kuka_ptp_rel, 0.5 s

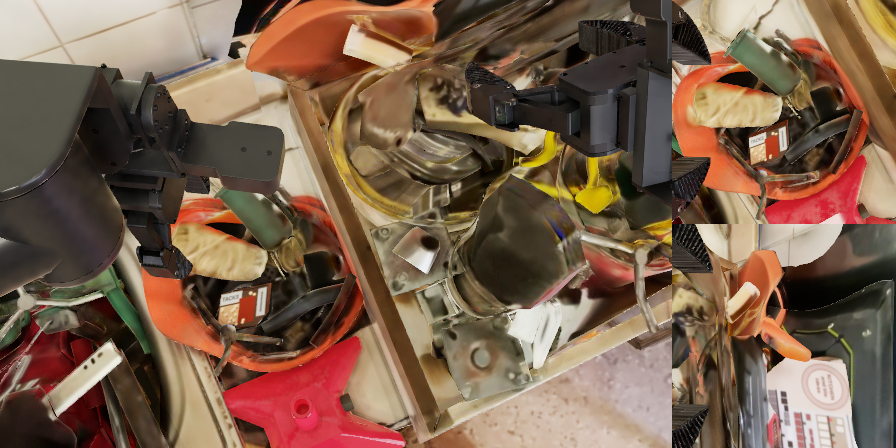R joints -21 -35 -8 -131 -119 77 -78, 475 -222 299, 80 16 -57, 18 -98 -1, 105. L joints -82 41 -89 -113 -3 51 -80, 441 117 142, -1 -6 -100, -94 35 -1, 81. Camera 156 22 792, 36 -8 -93, -22 -97 0

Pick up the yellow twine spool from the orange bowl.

L: PTP_REL {A1 0.37, A2 -0.36, A3 -2.04, A4 1.32, A5 -1.56, A6 -1.03, A7 0.74}
L: GRIP(81.1)
